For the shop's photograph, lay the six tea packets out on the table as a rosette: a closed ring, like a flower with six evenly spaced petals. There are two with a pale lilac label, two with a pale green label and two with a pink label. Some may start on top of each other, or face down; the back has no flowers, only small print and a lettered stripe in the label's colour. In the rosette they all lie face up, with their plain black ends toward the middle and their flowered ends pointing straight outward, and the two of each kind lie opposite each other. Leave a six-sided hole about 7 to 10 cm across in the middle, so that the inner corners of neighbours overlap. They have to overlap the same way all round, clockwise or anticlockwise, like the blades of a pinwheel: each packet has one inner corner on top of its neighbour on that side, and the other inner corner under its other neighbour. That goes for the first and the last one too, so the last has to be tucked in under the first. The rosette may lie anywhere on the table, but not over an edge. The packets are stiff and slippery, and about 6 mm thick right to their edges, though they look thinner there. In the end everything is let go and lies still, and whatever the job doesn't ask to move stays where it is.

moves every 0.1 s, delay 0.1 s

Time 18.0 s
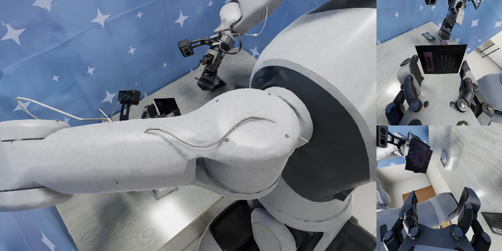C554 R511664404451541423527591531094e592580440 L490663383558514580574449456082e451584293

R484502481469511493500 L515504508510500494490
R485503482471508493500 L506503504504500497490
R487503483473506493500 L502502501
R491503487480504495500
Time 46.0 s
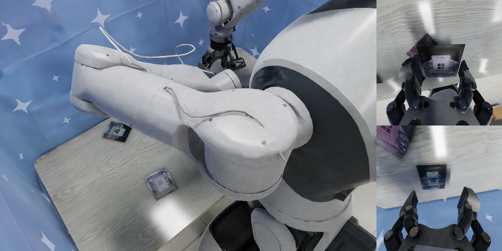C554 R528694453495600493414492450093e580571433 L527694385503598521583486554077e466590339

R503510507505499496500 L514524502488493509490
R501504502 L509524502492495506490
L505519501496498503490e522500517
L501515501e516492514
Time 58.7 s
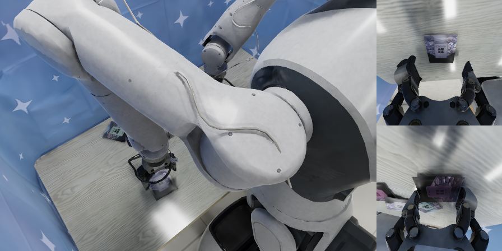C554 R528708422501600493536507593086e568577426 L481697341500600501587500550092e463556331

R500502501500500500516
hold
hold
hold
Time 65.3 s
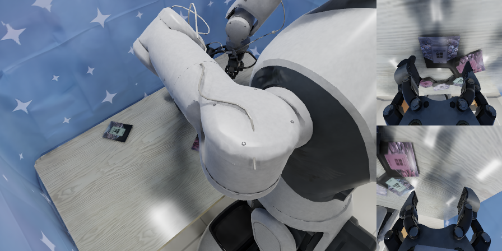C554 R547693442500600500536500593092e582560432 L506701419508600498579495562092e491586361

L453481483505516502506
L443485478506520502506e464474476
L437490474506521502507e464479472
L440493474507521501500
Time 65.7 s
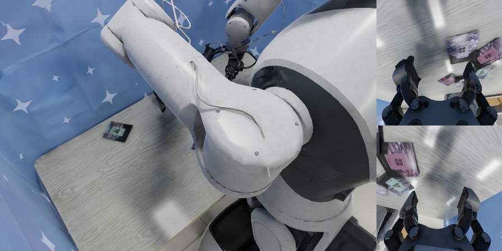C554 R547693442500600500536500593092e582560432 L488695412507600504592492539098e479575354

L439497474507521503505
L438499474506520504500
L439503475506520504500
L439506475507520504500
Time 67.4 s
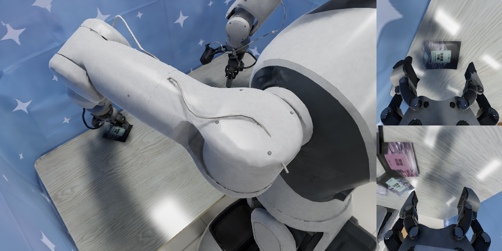C554 R547693442500600500536500593092e582560432 L438702392506598521597500475103e463579338

L501516500
L501512501
L501508501
L501505501
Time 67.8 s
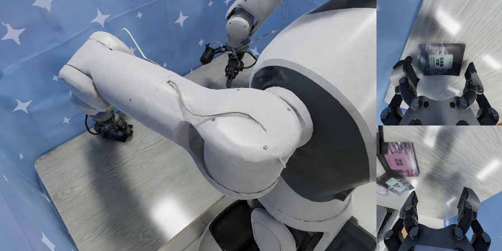C554 R547693442500600500536500593092e582560432 L438709392505598520597500475103e464585339

L501502501500501500467
L501501502500501500467
L501500501500501500479
L501500501500500500485
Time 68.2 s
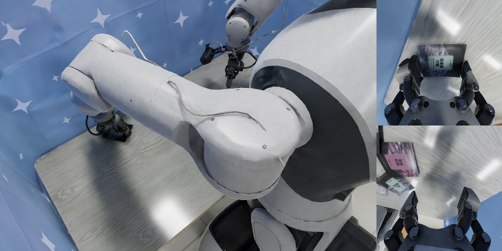C554 R547693442500600500536500593092e582560432 L438709392505598520597500474086e464586339

L501500501500500500486
L501500500500500500486
L501496500
L501491500
L498483500
L497478500
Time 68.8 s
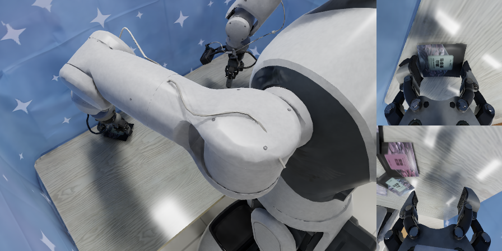C554 R547693442500600500536500593092e582560432 L439707392506598520596499474085e464584339

L497486500
L498495500
hold
L498500499
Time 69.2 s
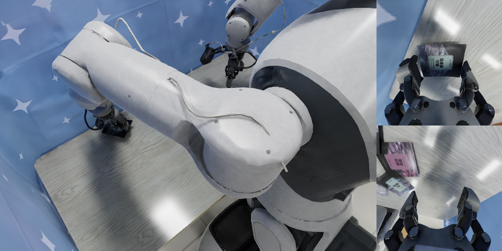C554 R547693442500600500536500593092e582560432 L439703392506598521596500474080e463579338

L498499499
L498499499
hold
L500500500
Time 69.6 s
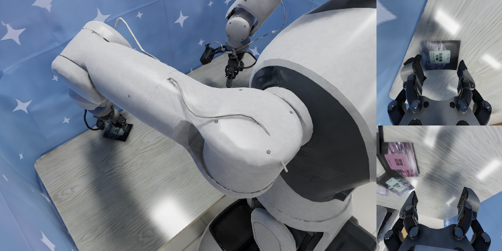C554 R547693442500600500536500593092e582560432 L439703392506598521597500474071e463579338

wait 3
L500499500500500500521
L500499500500500500521
L500491500499507502513
L500483500499514503500
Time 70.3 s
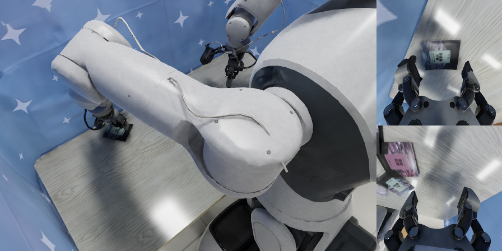C554 R547693442500600500536500593092e582560432 L438702392505598520596500472091e463578338

L500486503499523504500
L500494502498530506500
L501499501497532506500
L500498502497531506500
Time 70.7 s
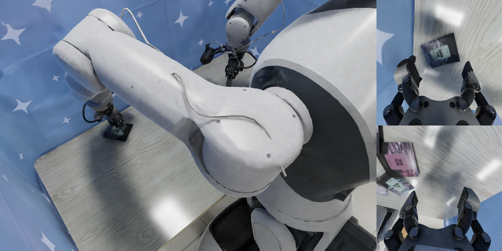C554 R547693442500600500536500593092e582560432 L439698392505599515580505440092e465575341

L499499502497531506500
L500499502497531505500
L499498502497531504500
L499497501496532504500
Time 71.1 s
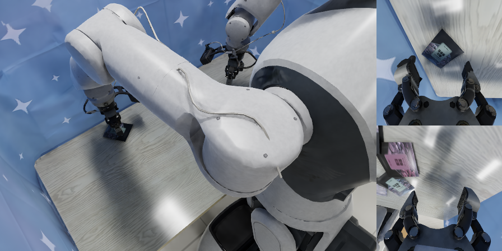C554 R547693442500600500536500593092e582560432 L439698392503599509544507410092e469575345

L499498501496532504500
L500498501496531503500
L500499500496528502500
L500500500496526502500
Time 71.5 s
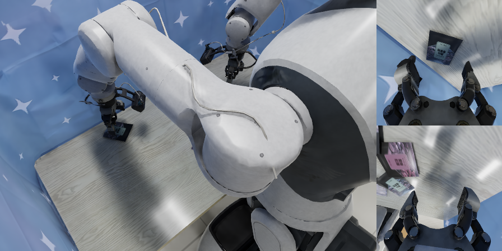C554 R547693442500600500536500593092e582560432 L439697393502600503499503400092e473575349

L500500500497518501500
L500500500498512501500
L499501500499506501500
hold
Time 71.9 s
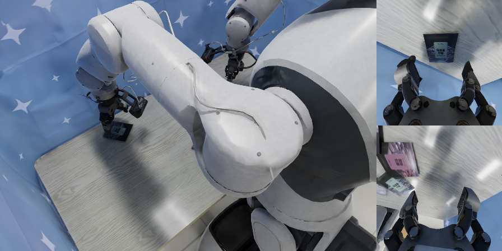C554 R547693442500600500536500593092e582560432 L439696393500600500475500403092e476576352

hold
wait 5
L500511500
L500522500500499499500
L502526498
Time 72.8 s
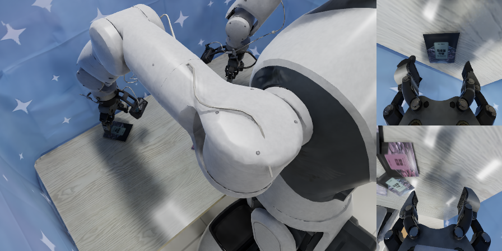C554 R547693442500600500536500593092e582560432 L438699393500600500474500403092e476579352

L501523498
L500517499
L501512500
L501507500
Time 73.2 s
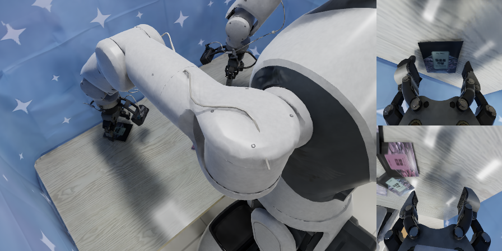C554 R547693442500600500536500593092e582560432 L439707393501600499475499403092e476588351

L500505500
L500503500500500500469
L500501500500500500469
L500500500500500500480
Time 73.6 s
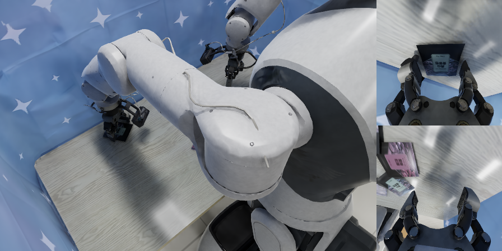C554 R547693442500600500536500593092e582560432 L439709393501600499475499403077e476590351

L500500500500500500487
L500500500500500500488
L500500500500500500488
L500495500
L500491501
L499483501
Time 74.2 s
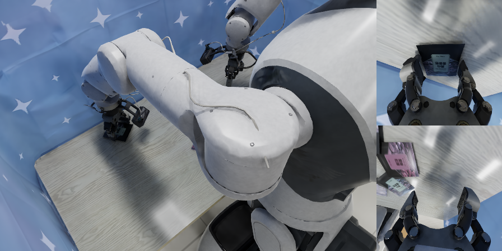C554 R547693442500600500536500593092e582560432 L439708392501600499475499403074e476589351

L499479501
L499485502
L499494501
hold
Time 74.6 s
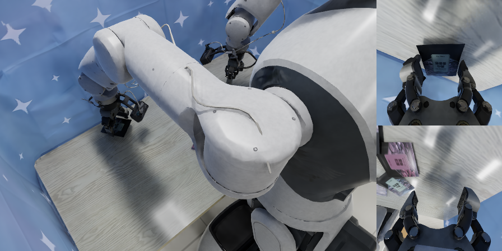C554 R547693442500600500536500593092e582560432 L439702393501600499475499403074e476582352

hold
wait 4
L514489502501497500490
L528477503501494500490
L548477508501492498490
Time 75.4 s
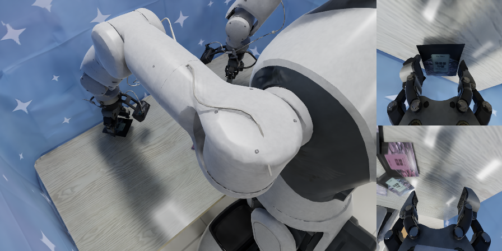C554 R547693442500600500536500593092e582560432 L442700393500600500478500402074e477578353

L560484509501490498490
L567493507501489497490
L567496507501489497490
L566500506500489497490
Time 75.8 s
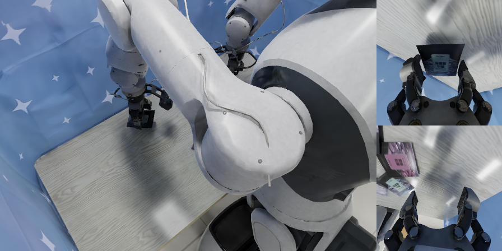C554 R547693442500600500536500593092e582560432 L465695396502600502494503400074e483565355

L567503507500490497490
L561511506500491497490
L556518505501492498490
L541522502500494498490e500520504
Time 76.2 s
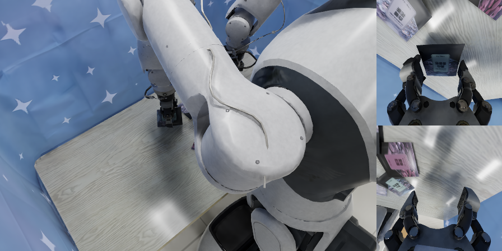C554 R547693442500600500536500593092e582560432 L489697399504600504511504401073e489564359

L530521500499497498490e495522501
L514517501
L507514501
L501511501
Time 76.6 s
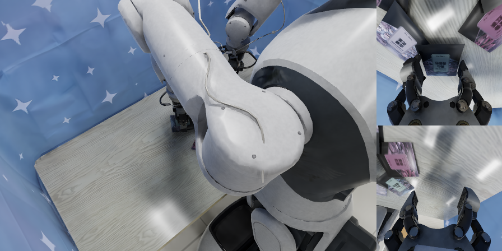C554 R547693442500600500536500593092e582560432 L499705399506600504515503401073e489571360

L500509500
L501505500500500500520e492508496
L501502500500500499520e491506495
L502501501500499499515
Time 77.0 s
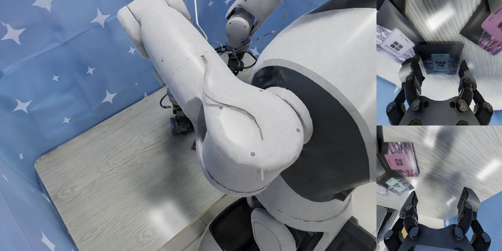C554 R547693442500600500536500593092e582560432 L499707399505600504515503401084e488574360

hold
hold
hold
hold
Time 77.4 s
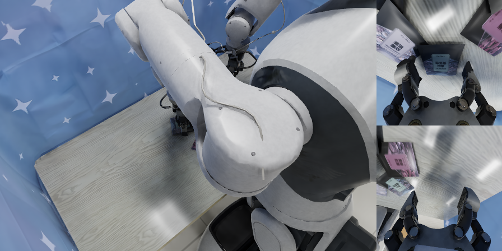C554 R547693442500600500536500593092e582560432 L499707399506600504516503401092e487574359

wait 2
L500496500
L500492500
L499484500
L499478500
L503478495500493500500
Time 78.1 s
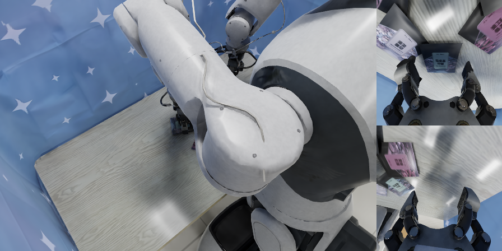C554 R547693442500600500536500593092e582560432 L499703399506600504515503401092e486571359

L507481489499486500500e491482492
L514487480498478500500
L518491477498472500500
L521496472497471500500
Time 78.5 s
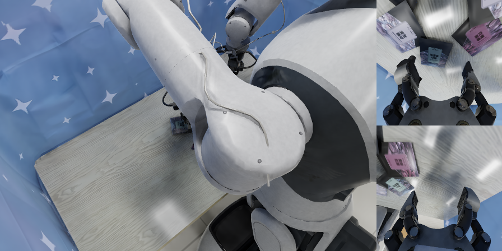C554 R547693442500600500536500593092e582560432 L503697394504600504540502408092e484565356

L520497473497471500500
L521499472497471500500
L521502472498470500500
L521502473498473500500
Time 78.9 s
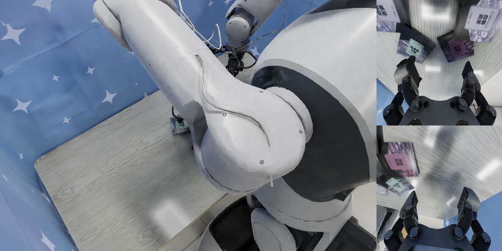C554 R547693442500600500536500593092e582560432 L510696384502600503576501435092e481565354

L519500475497476500500
L514499482498483500500
L510499487499490499500
L505500494500495500500
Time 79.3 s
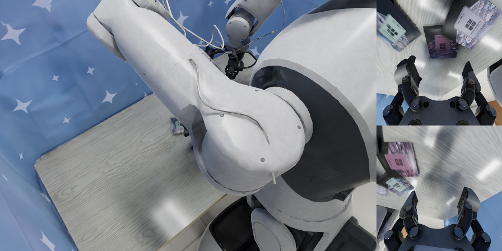C554 R547693442500600500536500593092e582560432 L516697376500600501592500461092e477568352

L502500497
hold
hold
hold
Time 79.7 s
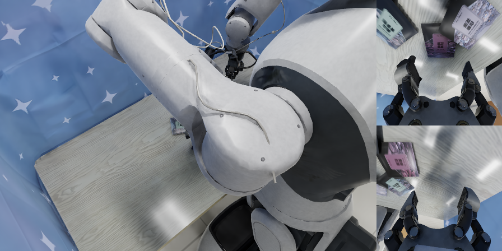C554 R547693442500600500536500593092e582560432 L517697375500600501593500464092e477569352

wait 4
L499511500
L498523500
L498526499
L499523499
L500517500
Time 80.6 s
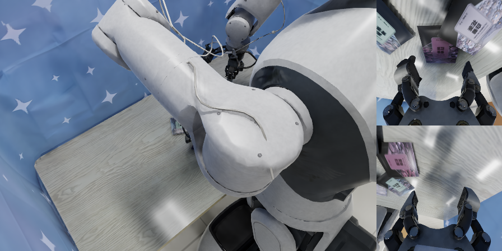C554 R547693442500600500536500593092e582560432 L517704375500600501593500464092e478574353

L499512499
L499508500
L499506500
L499503500500500500468
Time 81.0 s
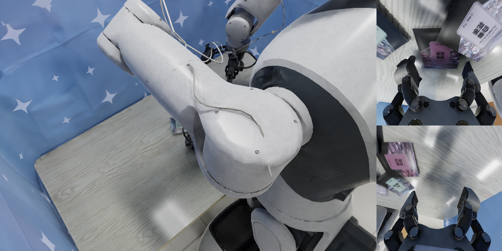C554 R547693442500600500536500593092e582560432 L517708375500600501593500464092e479578354

L499501500500500500468
L499501501500500500480
L499501500500500500488
L499501500500500500488
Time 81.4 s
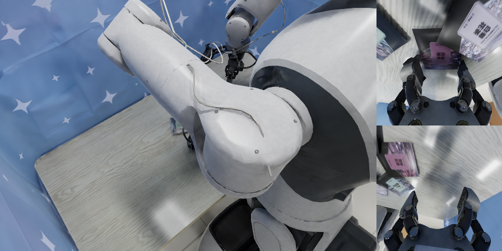C554 R547693442500600500536500593092e582560432 L517709375500600501593500464073e479579354

L499501500500500500488
L498498500501500505490
L498496501503500510490
L498495501505500512490
L499495500505501512490
L500497499503501508490
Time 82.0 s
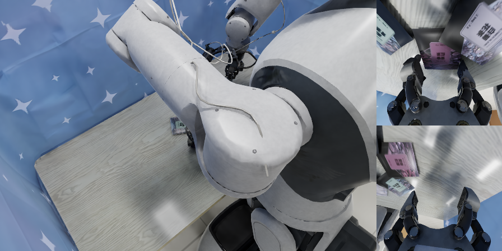C554 R547693442500600500536500593092e582560432 L516707375486599506592515465073e482579357

L502498499501501504490
L498499500
L497500501499500499490
L494500502
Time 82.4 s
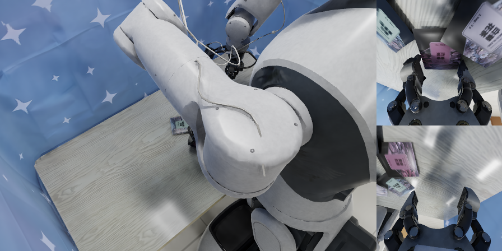C554 R547693442500600500536500593092e582560432 L516707376481598508591521464073e485579358

L491500503
L490500503500500499490
L490501503499500497490
L490501504499499497490
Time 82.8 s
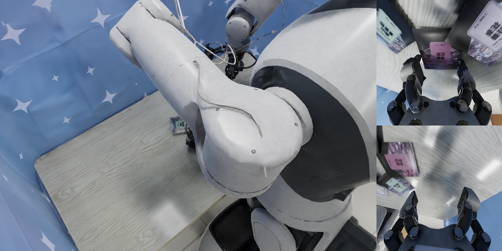C554 R547693442500600500536500593092e582560432 L514707376484599507592517464073e484578357

L490501504499499498490
L492500503e500496500
L493500502
L496500501
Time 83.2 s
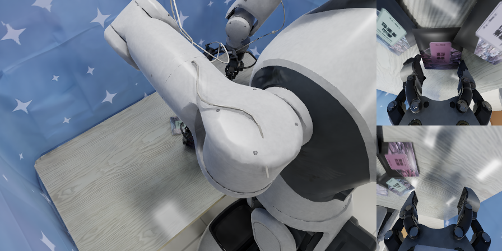C554 R547693442500600500536500593092e582560432 L511707377487599506592514464073e482577356

L498500501
L498500501
L498500501
L498500501
L498500501
L498500501
L498500501
L498500501
L498500501
L498500501
L498500501
L498500500
L498500500500500500517
L498500500500500500517
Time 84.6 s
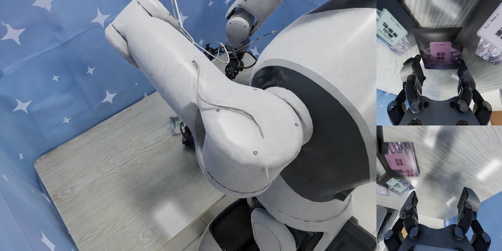C554 R547693442500600500536500593092e582560432 L511708377487599506592514464074e482577357

L499500501500500500512
hold
hold
hold
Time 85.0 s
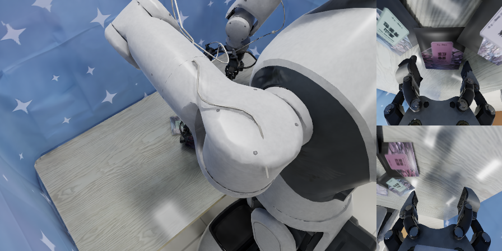C554 R547693442500600500536500593092e582560432 L511708377487599506592514464088e482576356

hold
L500495500
L500491500
L500484499
L501479499
L504466510504500497507
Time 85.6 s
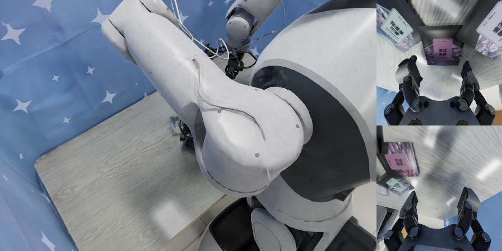C554 R547693442500600500536500593092e582560432 L511703377487599506592514464088e481572355

L507456520507500494507
L511446534512501490517
L514440542515501487514
L513454542515501487511
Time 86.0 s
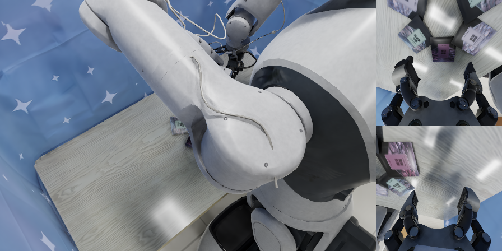C554 R547693442500600500536500593092e582560432 L515685387499598517593508464103e476560349

L512470538514501489500
L509486525509500492500
L505494518506500495500
L502500507503500497500
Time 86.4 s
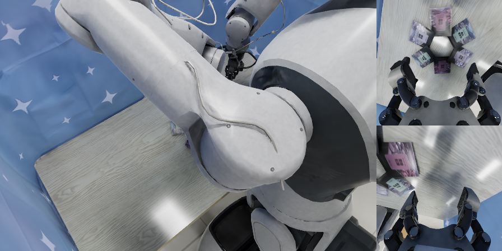C554 R547693442500600500536500593092e582560432 L519673401512593534593501464110e472556342

hold
hold
hold
hold
